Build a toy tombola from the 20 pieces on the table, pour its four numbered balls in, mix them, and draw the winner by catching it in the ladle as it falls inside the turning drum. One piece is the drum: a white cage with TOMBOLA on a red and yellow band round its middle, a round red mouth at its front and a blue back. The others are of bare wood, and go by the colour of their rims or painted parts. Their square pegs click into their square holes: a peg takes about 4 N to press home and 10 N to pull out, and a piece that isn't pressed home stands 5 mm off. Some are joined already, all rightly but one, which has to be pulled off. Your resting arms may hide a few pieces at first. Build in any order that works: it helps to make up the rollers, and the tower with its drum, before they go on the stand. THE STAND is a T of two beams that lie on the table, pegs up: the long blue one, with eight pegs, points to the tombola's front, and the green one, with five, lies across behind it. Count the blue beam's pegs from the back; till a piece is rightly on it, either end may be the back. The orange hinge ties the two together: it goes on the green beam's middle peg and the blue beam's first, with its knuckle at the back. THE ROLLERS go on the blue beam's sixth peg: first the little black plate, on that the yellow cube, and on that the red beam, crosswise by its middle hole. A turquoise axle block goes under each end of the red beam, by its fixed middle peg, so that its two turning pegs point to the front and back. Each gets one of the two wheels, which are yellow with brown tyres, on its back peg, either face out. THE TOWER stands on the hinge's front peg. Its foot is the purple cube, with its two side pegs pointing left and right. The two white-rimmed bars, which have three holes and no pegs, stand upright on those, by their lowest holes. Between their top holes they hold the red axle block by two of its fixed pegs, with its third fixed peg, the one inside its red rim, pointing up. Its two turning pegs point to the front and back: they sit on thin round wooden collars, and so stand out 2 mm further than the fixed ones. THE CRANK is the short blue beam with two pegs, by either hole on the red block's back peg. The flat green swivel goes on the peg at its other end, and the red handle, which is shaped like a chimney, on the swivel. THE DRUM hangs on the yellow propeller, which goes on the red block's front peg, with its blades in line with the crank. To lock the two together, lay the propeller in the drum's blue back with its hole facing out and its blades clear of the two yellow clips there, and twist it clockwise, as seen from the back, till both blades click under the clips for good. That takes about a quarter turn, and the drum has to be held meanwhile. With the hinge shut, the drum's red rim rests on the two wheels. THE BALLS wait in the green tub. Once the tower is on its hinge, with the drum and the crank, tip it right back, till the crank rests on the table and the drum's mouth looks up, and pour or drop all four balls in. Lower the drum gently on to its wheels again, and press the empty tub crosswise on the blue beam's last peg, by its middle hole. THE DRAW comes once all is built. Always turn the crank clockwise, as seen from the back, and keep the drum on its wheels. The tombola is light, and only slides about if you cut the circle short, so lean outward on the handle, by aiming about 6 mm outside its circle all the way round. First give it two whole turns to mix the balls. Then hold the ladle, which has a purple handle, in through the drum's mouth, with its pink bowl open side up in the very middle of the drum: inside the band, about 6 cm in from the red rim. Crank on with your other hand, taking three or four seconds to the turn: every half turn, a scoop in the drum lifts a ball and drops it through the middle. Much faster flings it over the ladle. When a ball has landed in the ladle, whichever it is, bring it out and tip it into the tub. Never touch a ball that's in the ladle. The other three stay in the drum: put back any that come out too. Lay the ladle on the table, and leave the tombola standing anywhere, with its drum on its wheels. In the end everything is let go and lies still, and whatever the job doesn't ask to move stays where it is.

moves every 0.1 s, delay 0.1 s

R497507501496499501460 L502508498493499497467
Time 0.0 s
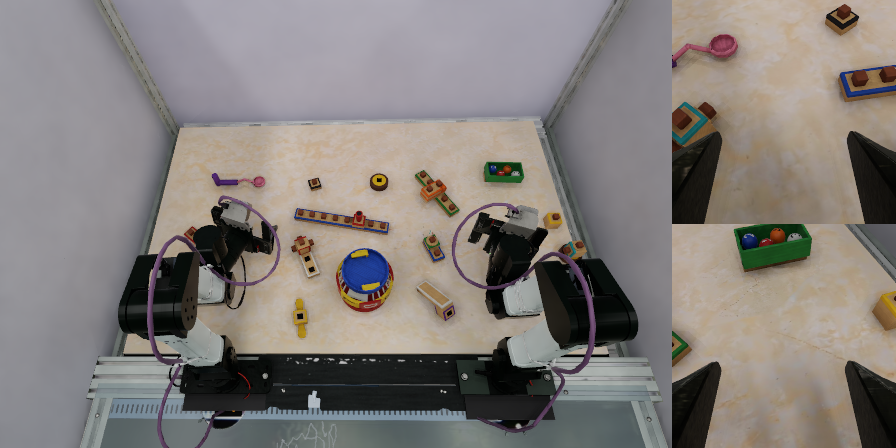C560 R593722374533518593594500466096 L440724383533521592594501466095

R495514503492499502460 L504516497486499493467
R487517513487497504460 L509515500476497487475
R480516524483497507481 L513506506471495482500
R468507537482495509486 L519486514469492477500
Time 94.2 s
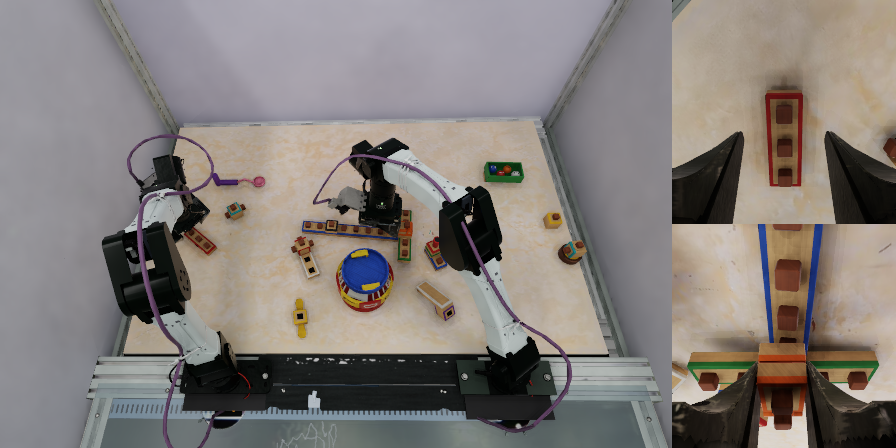C560 R525732376497599487512513598031 L393729379462587531564501577061

hold
hold
hold
hold
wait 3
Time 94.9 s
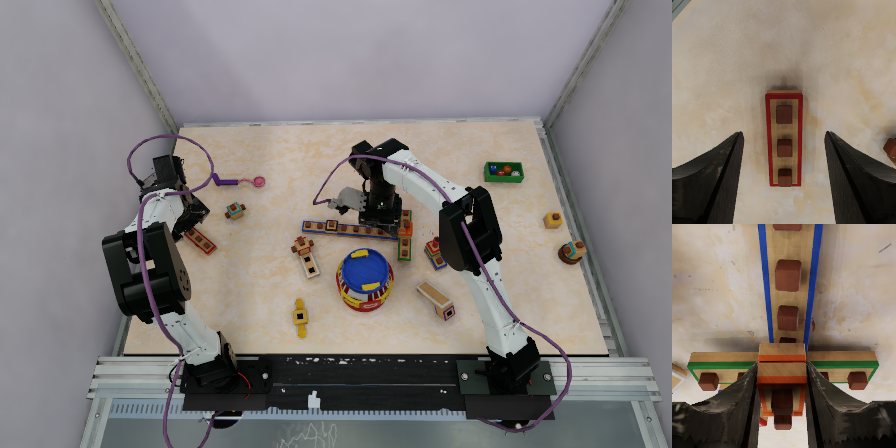C560 R525732376498599487512513598031 L393729379462587531564501577061

hold
hold
hold
R500500501503499499490
R499499502506499499490
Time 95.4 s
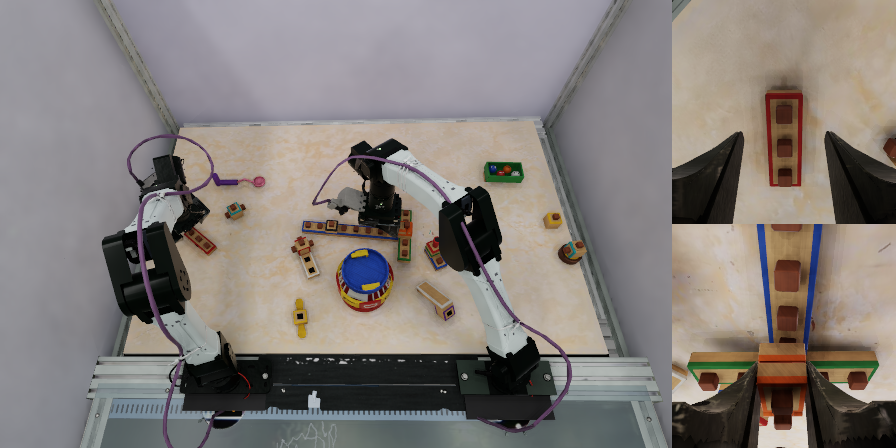C560 R525732376498599488512512599031 L393729379462587531564501577061

R499499503508499499490
R500499504509500499490
R500499504509501499490
R500499505508501500490
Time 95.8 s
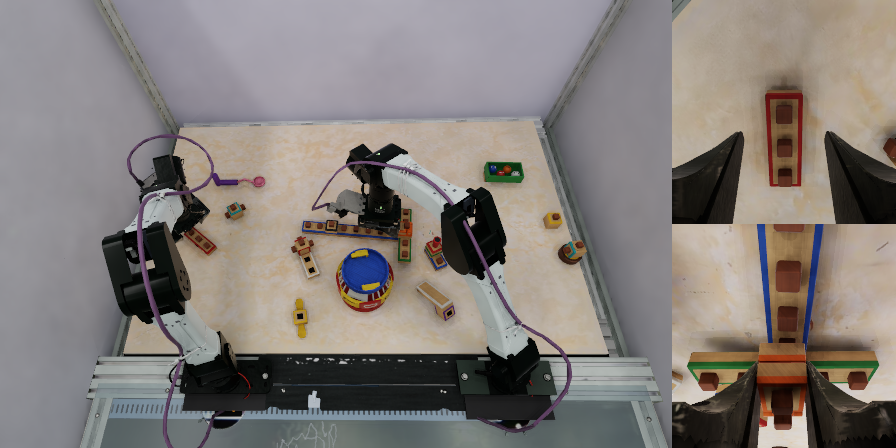C560 R525732376500600494511506599031 L393729379462587531564501577061

R500499505506501500490
R500499505503501500490
R500499505
R500500505
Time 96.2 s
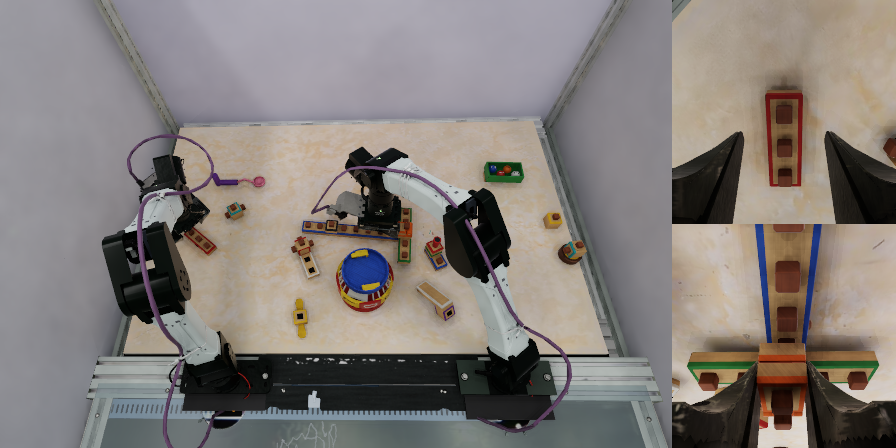C560 R525732375500600499511501599031 L393729379462587531564501577061

R500500505
R500501505
R500502505
R500503505
R500503505
R500503505
R500503505
R500503505
R500503505
R500502505
R500502504
R499502504
R499502504
R499502504
R499502504
R498502503
R498502503
R498502503
R498502503
R498502503
R498502503
R500501504
R502500505
R502500505
R502500504
R502500505
R502500505
R502500506
R502501506
R502501506
R502501507
R502501507
R502502508
R501503507
R500503506
R500504504
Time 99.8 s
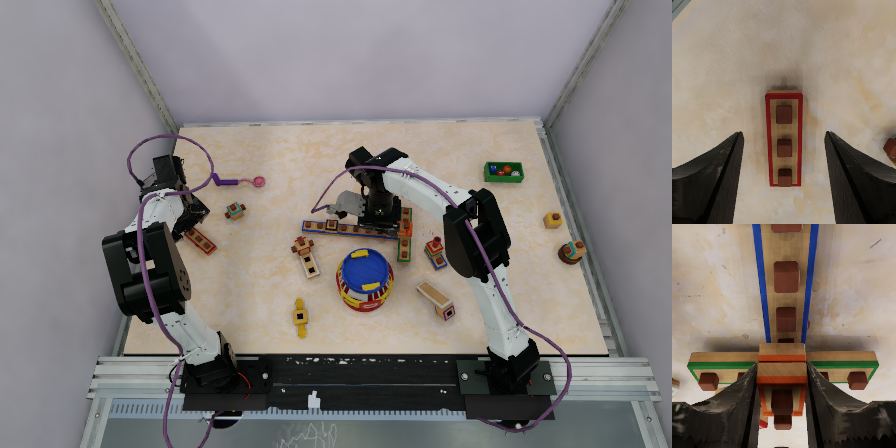C560 R525732376500600499512501599031 L393729379462587531564501577061

R500505503
R500505503
R500505503
R500505503
R500505503
R500505503
R500505503
R500505503
R500505503
R500505503
R500505503
R500505503
R500505503
R500505503
R500501502
R501496500
R501496499
R502495499
R502495500
R502495501
R502496502
R502496502
R502496503
R502497503
R502497503
R502497503
R502497503
R502497503
R502497503
R502497503
R502497503
R502497503
R502497503
R502497503
R502497503
R502497503
R502497503
R502495502
R502493501
R502492502
R502492503
R502493503
R501494504
R501495503
R501495503
R503493500
R504490497
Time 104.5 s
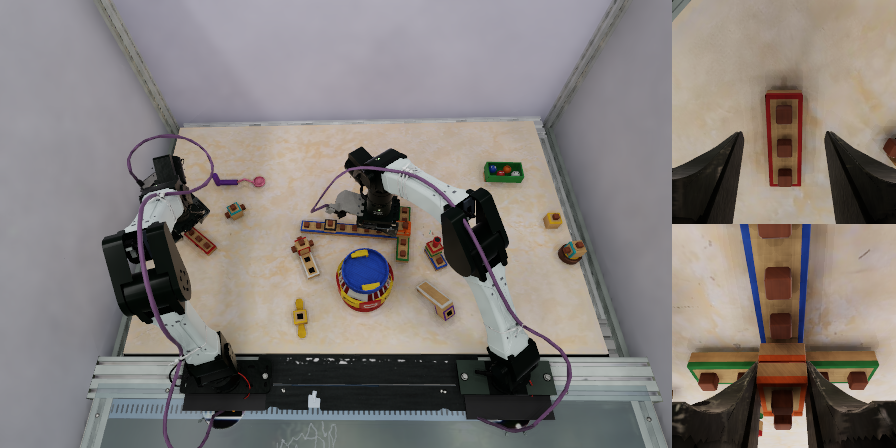C560 R525733377500600501512500599031 L393729379462587531564501577061

R504490497
R504490497
R504490497
R504490497
R503490497
R503490497
R503491497
R503492497
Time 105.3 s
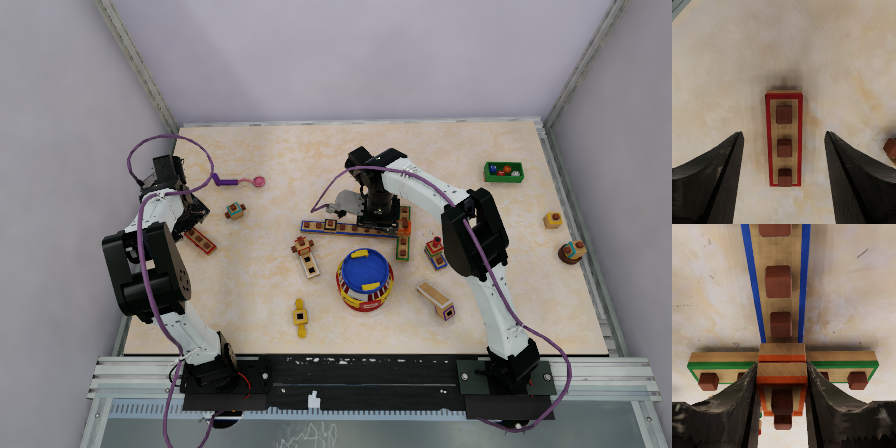C560 R525733378500600501512499599031 L393729379462587531564501577061

R502493497
R501493497
R501494497
R500494498
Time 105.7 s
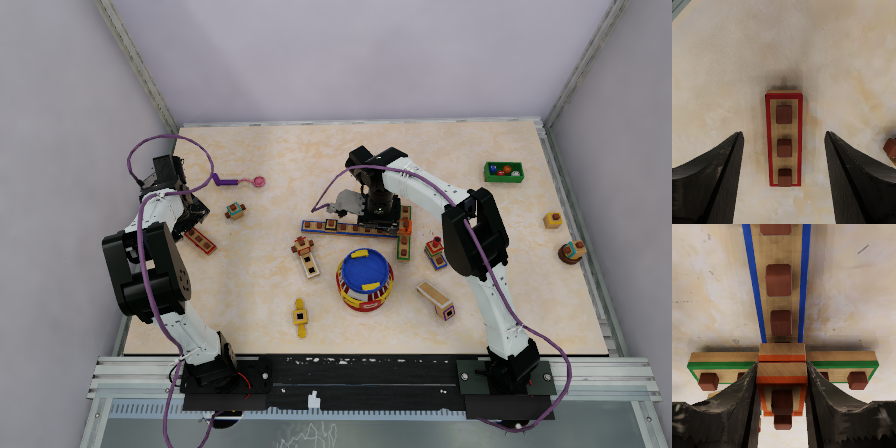C560 R525733378500600500511500599031 L393729379462587531564501577061

R500495499
R499495500
R499495500
R499497500
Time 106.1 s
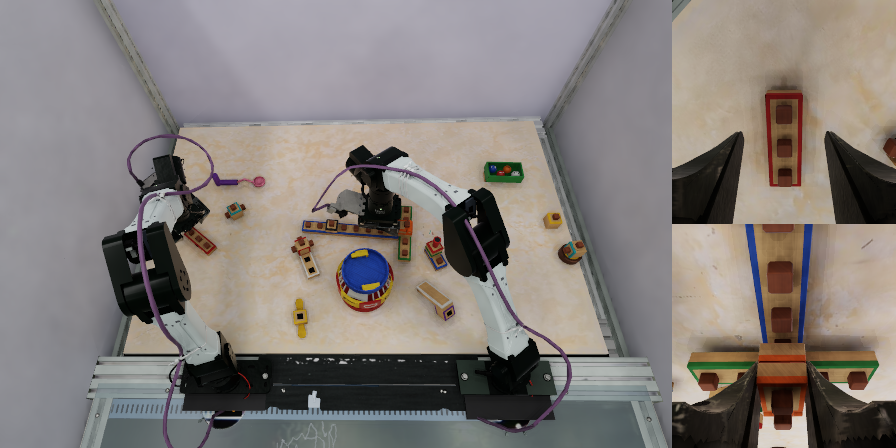C560 R526732377500600500511500599031 L393729379462587531564501577061

R498499501
hold
R499502501
R499502501
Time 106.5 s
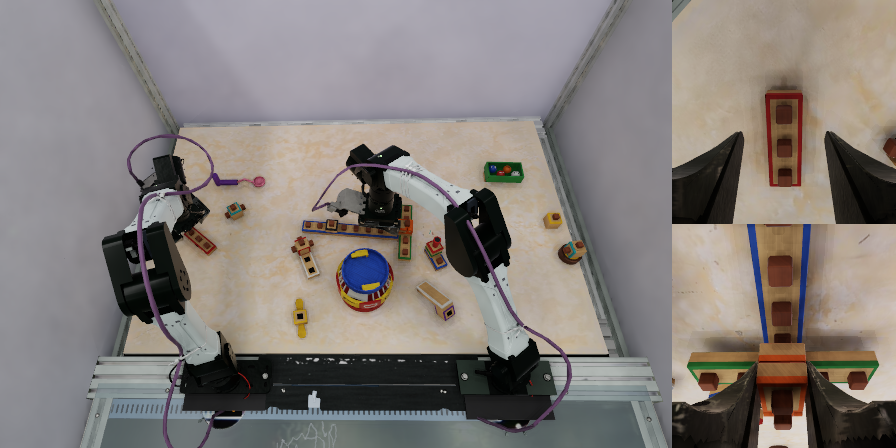C560 R525731377500600500511500599031 L393729379462587531564501577061

R499502501
R499502500
R499502500
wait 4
R500502500499499500490
R500502500
R499503500
R499504500
R499505500
R500506500
R500507500
R500508499
R500508499
R500508499
R500508499
R500508499
R500508499
R501508499
R501508499
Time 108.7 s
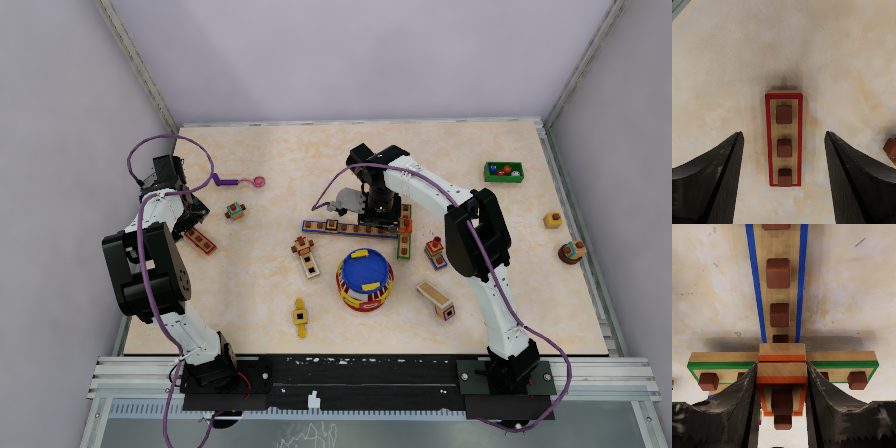C560 R525731378499600501511499599031 L393729379462587531564501577061

R501508498
R501507498
R501506499
R500503500
